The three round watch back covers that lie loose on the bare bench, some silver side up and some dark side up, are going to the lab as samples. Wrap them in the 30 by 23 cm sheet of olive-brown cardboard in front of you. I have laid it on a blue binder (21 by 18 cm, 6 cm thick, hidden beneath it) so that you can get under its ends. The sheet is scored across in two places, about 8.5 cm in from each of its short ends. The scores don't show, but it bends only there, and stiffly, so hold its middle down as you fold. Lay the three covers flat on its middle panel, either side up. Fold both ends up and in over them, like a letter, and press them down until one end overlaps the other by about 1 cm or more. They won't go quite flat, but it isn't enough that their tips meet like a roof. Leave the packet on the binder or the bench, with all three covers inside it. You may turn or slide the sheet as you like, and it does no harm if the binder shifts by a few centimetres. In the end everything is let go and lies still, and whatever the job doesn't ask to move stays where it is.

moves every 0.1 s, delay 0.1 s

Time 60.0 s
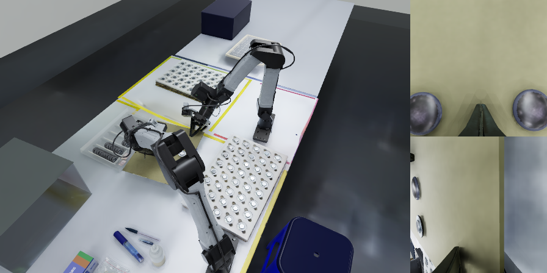C547 R488709445451557435521581555027 L458706424521580556595497468000

R502499497 L516574450468497492500
R501491496507500498480 L516575449468497492500
R500482495514501496480 L516575449468497492500
R499476492523507499475 L516574449468497492500
R498478490531512502482 L516574450468497492500
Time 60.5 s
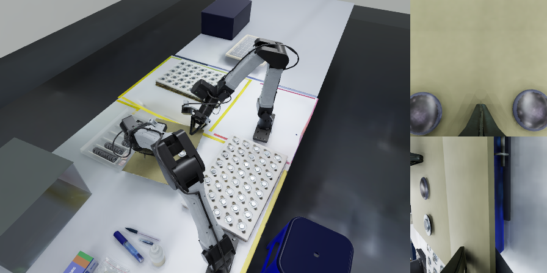C547 R488704444450559437522579557014 L458706423521580556595497468000

R498488492537516505490 L516574450468497492500
R499498498540518506500 L517575450468497492500
R498497497542515507500 L517575450468497492500
R497497497543512507500 L517575451468497492500
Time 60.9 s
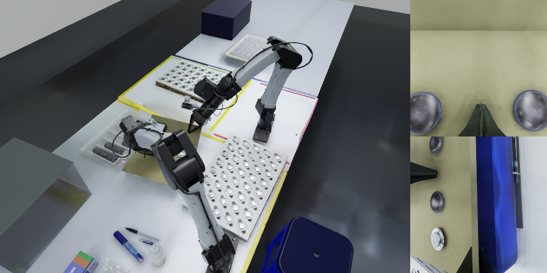C547 R486697440437570466528561575003 L458706423521580556595497468000

R497497496545509507498 L516574452468497492500
R497497496545506507498 L516575451468497492500
R497497495546504507498 L517576451468497492500
R496497494546502507498 L517576451468497492500
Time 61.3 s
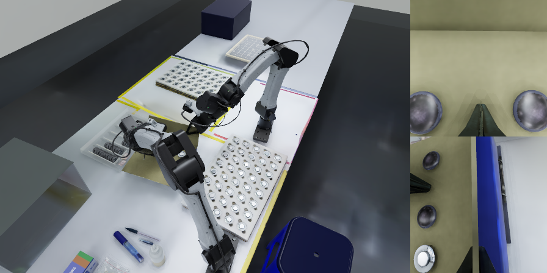C547 R485694436429571502533531589003 L458706423521580556595497468000

R496498493547500506498 L517576451468497492500
R496499492548497506498 L517575452468497492500
R496500490549495503498 L517575452468497492500
R495501489549494501498 L517576451468497492500
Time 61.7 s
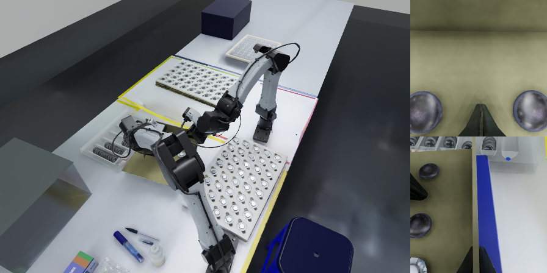C547 R483693432424558530535498593003 L458706423521580555595497468000

R495503488550493495498 L517576451468497492500
R495505487550493491498 L517576451468497492500
R496507487548494487498 L517575452468497492500
R497508488546496485498 L517575452468497492500
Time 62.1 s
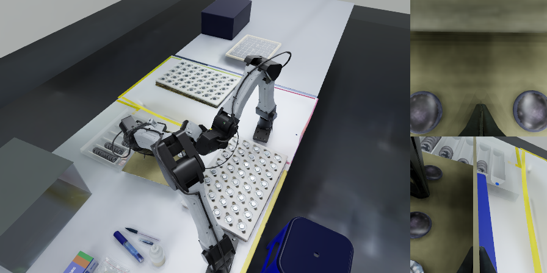C547 R481694428422541548533461586002 L457706423521580555595497468000

R499506492534497487498 L517576452468497492500
R500504497524497490498 L517576452468497492500
R501502500515497493498 L517576452468497492500
R501501500512497494498 L517575452468497492500
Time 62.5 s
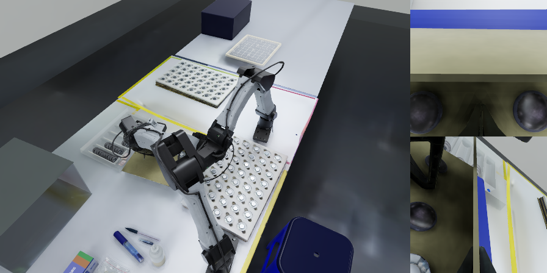C547 R480696425425534556528440575002 L457706423521580555595497468000

R501501500512497495498 L517576452468497492500
R501501500512497495498 L517576452468497492500
R501501500512497494498 L517576452468497492500
R501501500512497494498 L517575452468497492500
R501500500506498497525 L517575452468497492500
R500500500499500500525 L517575452468497492500
R501499499499500501518 L515563459474498493500
R504498500 L512550466479498495500
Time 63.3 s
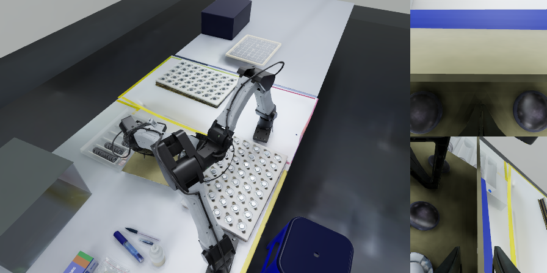C547 R480696424424534555527440575026 L457706423521580555595497468000

R514494494 L508531477487499497500
R524489488 L504512487494500499500
R536484481499498497500 L502494493498500500500
R544483480496497495500 L499476498502501501500
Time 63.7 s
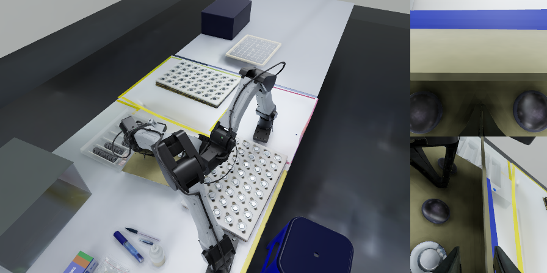C547 R483694420423535553527443578026 L457706423521580556595498468000

R544479501493487489506 L499459496
R541470517489478485505 L498442495
R530459536487469483505 L499429498
R515454536486463484500 L502424498
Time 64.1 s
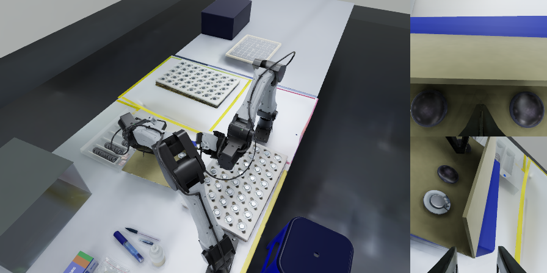C547 R498690420421548538508447584032 L458699423522581555594497467000

R503466533489458483500 L515445509
R499478530493453483500 L527468519
R494488526495449482492 L530494522498499498500
R492494524494446482492 L528507522497498498500
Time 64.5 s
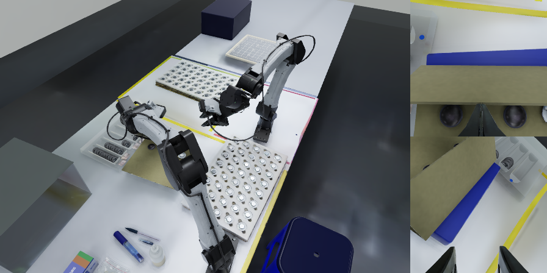C547 R499678439423564504476465590032 L460685427521579558594500465000

R487499520492443482484 L510515512498496500500
R485498516489440483489 L498523504498495501500
R485495512486439484486 L492531490493495500500
R488494512484440485492 L491531484490495500500
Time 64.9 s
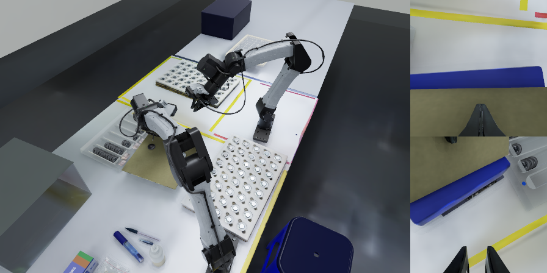C547 R489678456442577474438480576013 L468690431524580556593497464000

R499493506484449488490 L491532476486494499500
R508491501485458491494 L492541465480494498500
R521490491487471493500 L493551454474493497500
R523489488490481495500 L495562443467492496500
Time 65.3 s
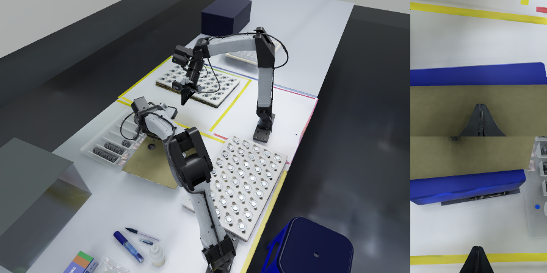C547 R479679464469579447411494545000 L468692431524580555593497464000

R522490489492490496500 L496573432461491495500
R517491491494494496500 L497584420454490493500
R512492494494497497500 L497594412452490493500
R510492495495498497500 L496602404451490492500
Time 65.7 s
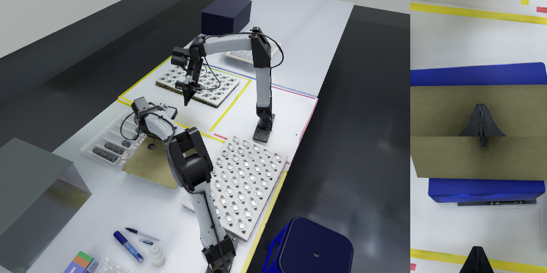C547 R483679462476577441406497534000 L468692431524580556593497464000

R508494496496499497500 L498606400450491492500
R506495498497500497500 L500607399450491491500
R504498499 L505603401449492491500
R502500500 L509597402448493491500
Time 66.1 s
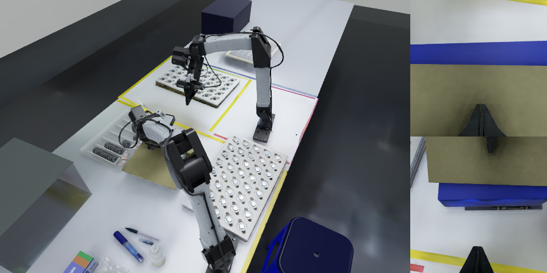C547 R484677460479575438405500533000 L466698425524581554594495466000

L511600397444493491500
L513604391441493490500
L514609386439493489500
L516612380436493488500
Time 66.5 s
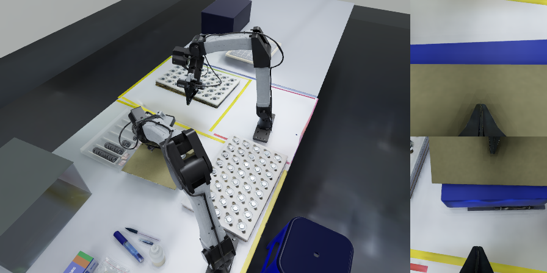C547 R485676460479575437405501533000 L466698425523580555594497465000

L517611377436493488500
L519612375434493488500
L521613374434493488500
L522612373434494488500
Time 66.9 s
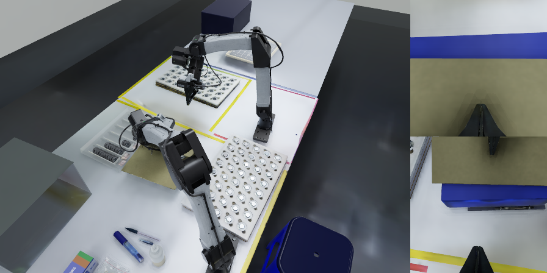C547 R485676460479575437405501533000 L466701424523581554594496465000

L523608374435494488500
R500500500 L500500500500500500500
L500500500500500500500
L500501499
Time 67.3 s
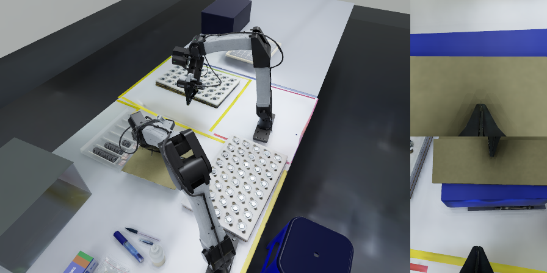C547 R485677460480575437406502533000 L466702424524580555593496465000

L499503497
L499490497498498501500
L499478497498496502500
L499462493498493499514
L498447489499489497506
L499448475501478488508
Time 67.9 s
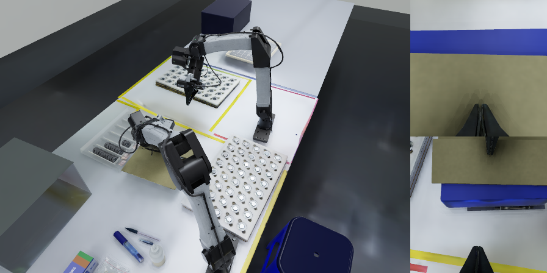C547 R485677460479575437406501533000 L466700423524581554594494467005

L501457461503468479500
L502473448503460470513
L502484448503457465509
R492503489 L502485455505457465513
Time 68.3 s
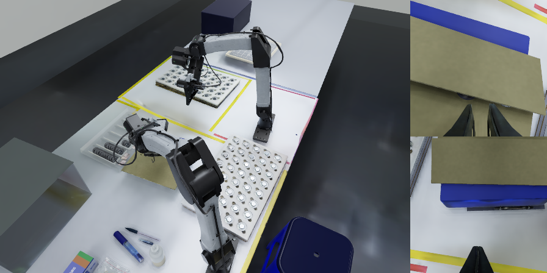C547 R485677460479575437406501533000 L468691410523577560597475496016

R484506479499500500500 L502483459507457465509
R471511463 L501480459508456466513
R461515452498500500500 L500480459508456466509
R452516448 L500484459507456466514
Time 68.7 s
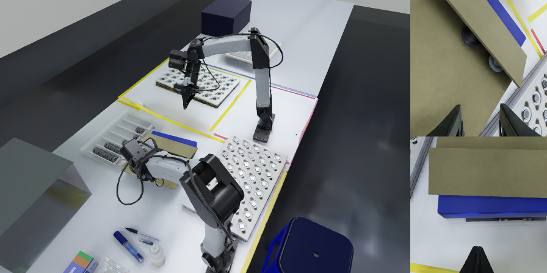C547 R481678453481575436405502531000 L470691393518568571575444535033

R447514448498503503500 L500490458507456465510
R446512450498504504500 L500507467506462470509
R447512450498504504500 L499522476505469474505
R453509458498504503500 L497528492504481484500
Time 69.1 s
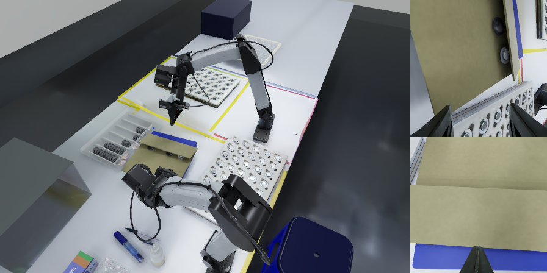C547 R468684435482574435405504530000 L472693379507561579533424556048

R460507465499504503500 L493526501504488492500
R473503481499504503500 L489510506504494499500
R483500492500503503500 L489500506504496502500
R490500498500502502500 L490492506504498503500
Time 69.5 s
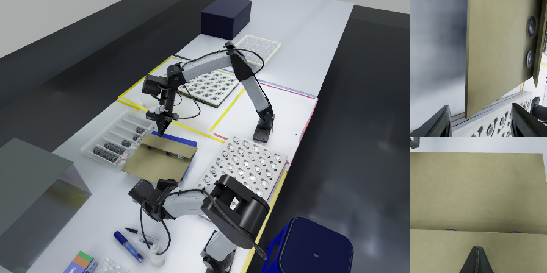C547 R459687424480572434405504532000 L473702377505560580516421559049

R491500499 L493493504503498503500
R492500499 L496495503
R492500499 L497496502
R494501499 L498497501
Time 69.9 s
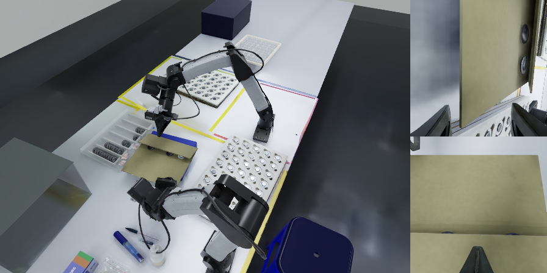C547 R458687424479572434406503533000 L471701378502559581517420557049

R496502499 L498498500
R498501499 L499498500
hold
hold
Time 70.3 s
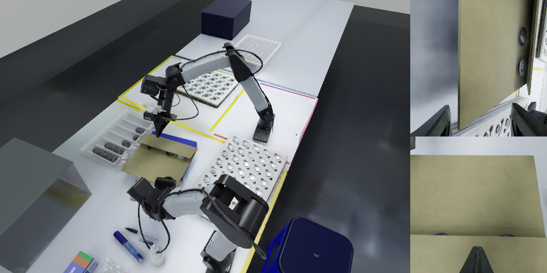C547 R456687424478572434406502533000 L471701378502558581517420557049

hold
hold
hold
hold
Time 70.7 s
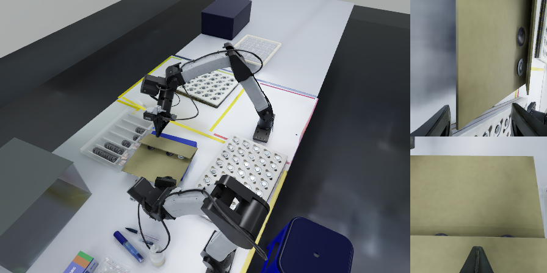C547 R456687424478572434406502533000 L471700378502558582517419557049

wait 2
R502510498504502499500 L495504500499503500500
R503521496509504497500 L491508502500506500500
R504530495511505495500 L492511508500506499500
R506537497512505493500 L494510514501505500500
R506538504510505492500 L497507518502504502500
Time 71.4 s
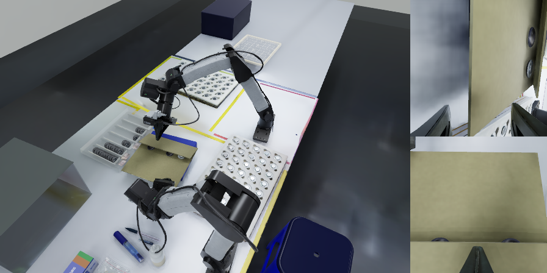C547 R457690421478576439406500535000 L470704379505560580517420558049

R505535508508504492500 L497506522503503503500
R511535513508504490500 L496508522
R517537515508503488500 L495510520
R525542517509503486500 L495508513
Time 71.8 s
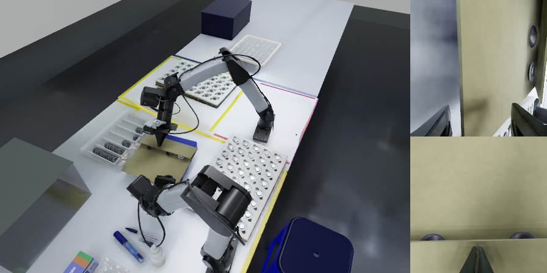C547 R457699422480582446408503538000 L470707384507558581520419556049

R529546519510502484500 L495505508
R535556523513503481500 L496504503
R541566526515503477500 L497505502
R546574529517503474500 L499506501498499499487
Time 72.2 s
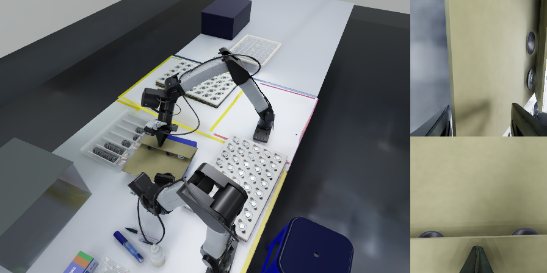C547 R458700422480582446408502538000 L469707387506557582521419555049

R551582533519504471500 L500506501498499499487
R551581532519504470500 L500505500498499499481
R550579532519503471500 L499503500499500499488
R550579532519503471500 L499502500500500500493
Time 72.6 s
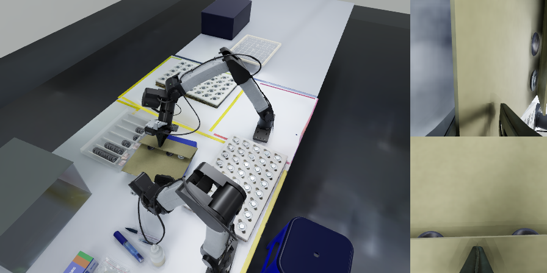C547 R458700422479581446408502538000 L469708387505558581520420556028

R550579532519503471500
R550579532519503471500
R550579532519503471500
R550579532519503471500 L500491501493499504482
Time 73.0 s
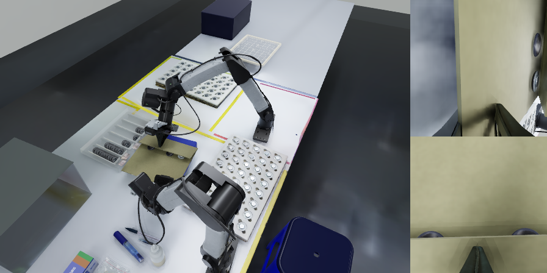C547 R458700422479581446408502538000 L469708387505558581520420556025

R550579532519503471500 L501482502486498507482
R550579532519503471500 L501475506481492515477
R550579531519503471500 L501475509478486522481
R549578531519503471500 L500480510479483528484
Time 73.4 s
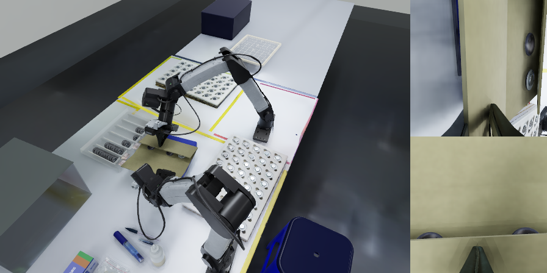C547 R458700423479582446408502539000 L470703388499566575524427564014

R549578530518503471500 L497485509479482532488
R549578529518503471500 L496494505475484534493
R549578529518503471500 L494501500471486535500
R549578529518503471500 L495501501469489536500
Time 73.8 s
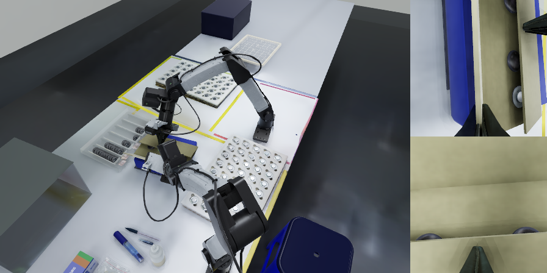C547 R458700423479582446408502539000 L472695395469572562530446578003

R549578528518503471500 L495501501468492537500
R549578528518503471500 L496502501467495538497
R549578528518502471500 L496503501467497538497
R549578528518502471500 L497504501466499538497
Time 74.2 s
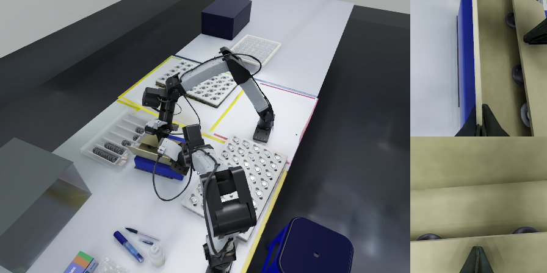C547 R458700423479582446408502539000 L472693399440569541535476591003

R549579528518502471500 L498505502465502537497
R550580528518502471500 L499506503462504535497
R550580528518502471500 L499507503459505533497
R550579527518502471500 L500510504454506530497
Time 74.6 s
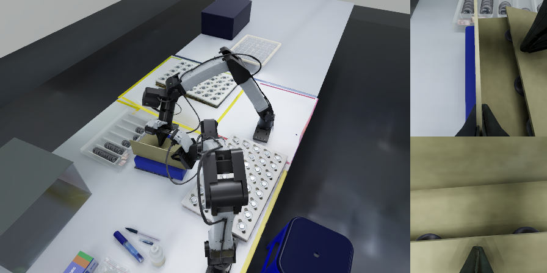C547 R458700423479582446408502539000 L473693404419553525535509593003

R549578527518502471500 L501512504451506527497
R549578527518502471500 L501514503450505523497
R550579527518502471500 L501515501449504519497
R551580527518502471500 L500513497459503513497
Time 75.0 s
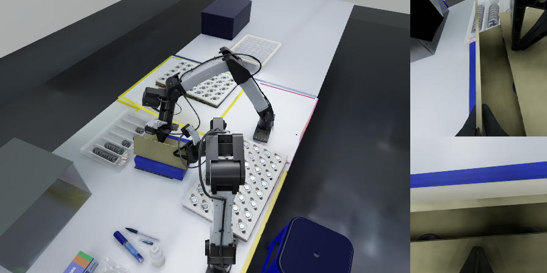C547 R458700423479582446408502539000 L475694409408537513530546583003

R550579527518502471500 L499511493470503508498
R549578527518502471500 L499508489478502504498
R549578527518502471500 L499508489480502503498
R550579527518502471500 L498508489480502503498
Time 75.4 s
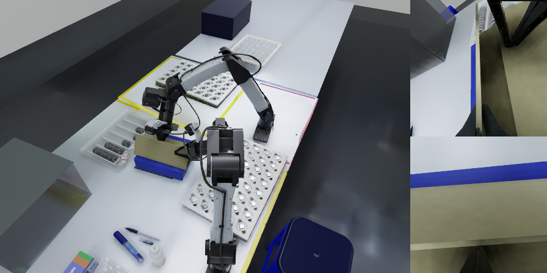C547 R458700423479582446408502539000 L475695410406533509528558577003

R551580527518502471500 L498508489480502503498
R551579527518502471500 L498508489480502503498
R549578527518502471500 L499508489480502503498
R549577527518502471500 L499508489480502503498
R550578527518502471500 L499508489481502503498
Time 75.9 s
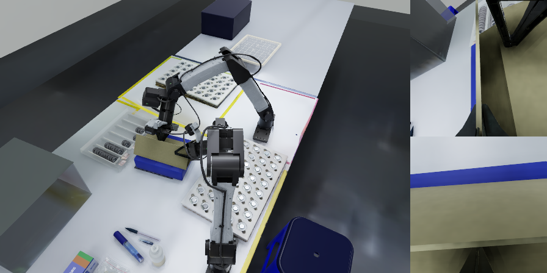C547 R458700423479582446408502539000 L475695410406533509528559576003

R551579527518502471500 L498507488481502503498
R551579527518502471500 L498504492490501501525
R550578527518502471500 L499500496498499499525
R542564523515502476500 L501498496502498499517
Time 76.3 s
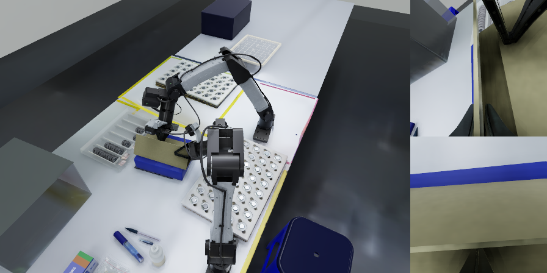C547 R458700423479582446408502539000 L475696410406532507528564572017

R536551520512501480500 L503495499507498498500
R527533514508500486500 L515491500508498498500
R517515509503499493500 L525486500508498498500
R510497505500499498500 L540481498510500495500
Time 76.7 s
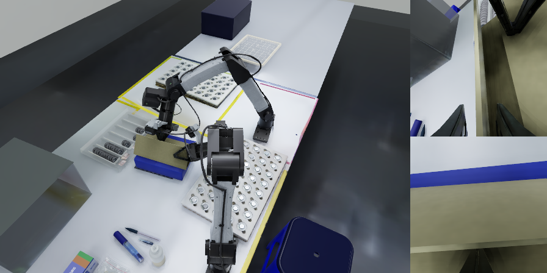C547 R458700423479582446408502539000 L477696409406533506528566570026

R502479502497498503500 L548479493510502491500
R504463507497499503500 L543477478512505483517
R506446510497498503500 L535471466516507476517
R507439500497498503500 L523462454520510469531
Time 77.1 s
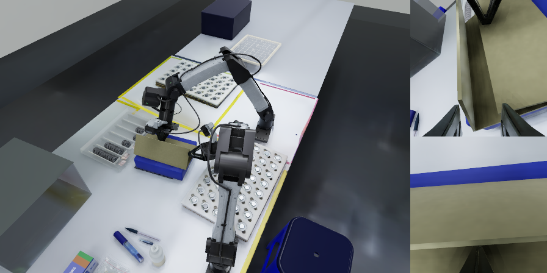C547 R458698424480582446408503539000 L491694407410540514538562569038

R510439489497498502500 L515459453523512465522
R514460472 L514465456523515463533
R516481459 L515472459521518462522
R516502467499499497500 L514479467517517467523
